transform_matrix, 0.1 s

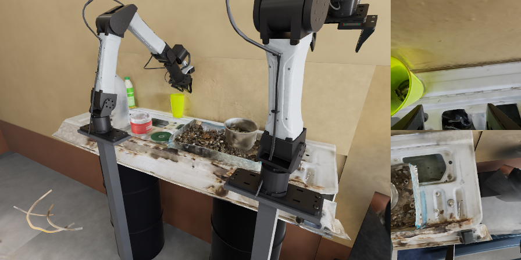R 270 -358 411, 49 -1 -87, -2 -100 0, 98. L 473 264 177, 64 0 -77, -1 -100 -1, 48. Camera -448 -387 440, 77 50 -40, 54 -84 0
right matrix: 0.873 -0.025 0.487 0.270 -0.021 -1.000 -0.013 -0.358 0.488 0.001 -0.873 0.411; gripper: 0.098
left matrix: 0.771 -0.015 0.637 0.473 -0.017 -1.000 -0.003 0.264 0.637 -0.008 -0.771 0.177; gripper: 0.048

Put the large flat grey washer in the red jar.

left matrix: 0.815 -0.032 0.578 0.446 -0.036 -0.999 -0.006 0.194 0.578 -0.016 -0.816 0.187; gripper: 0.051
